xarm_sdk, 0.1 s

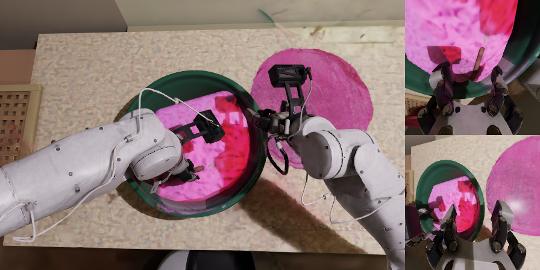R 528 -103 186, 56 37 -74, 16 -93 -33, 83. L 417 86 140, 4 -15 -99, -85 -52 4, 83. Camera 298 -1 854, 25 6 -97, 1 -100 -6
right.set_servo_cartesian([528.5, -102.9, 185.8, -155.7, -35.7, -4.8])
right.set_gripper_position(588)
left.set_servo_cartesian([416.6, 86.1, 139.6, 177.6, -8.8, -58.3])
left.set_gripper_position(589)

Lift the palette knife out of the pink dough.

right.set_servo_cartesian([528.7, -103.1, 186.1, -155.6, -35.7, -4.8])
right.set_gripper_position(592)
left.set_servo_cartesian([407.2, 73.5, 128.6, 179.8, -0.8, -71.5])
left.set_gripper_position(591)
